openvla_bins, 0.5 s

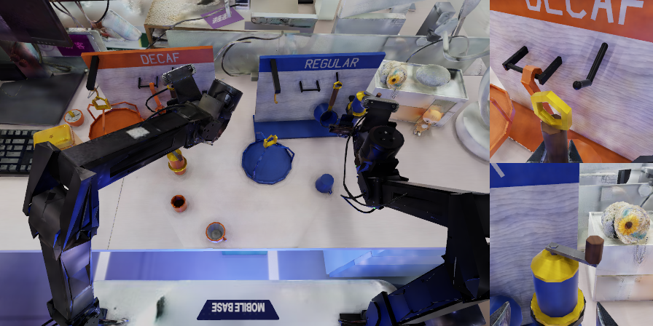R 296 -127 725, 17 -77 62, 98 16 -7, 54. L -170 -154 710, -58 -45 68, 80 -47 37, 14. Camera 716, 2 -48 -88

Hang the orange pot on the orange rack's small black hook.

128 128 128 128 128 128 160 127 116 136 128 127 127 0
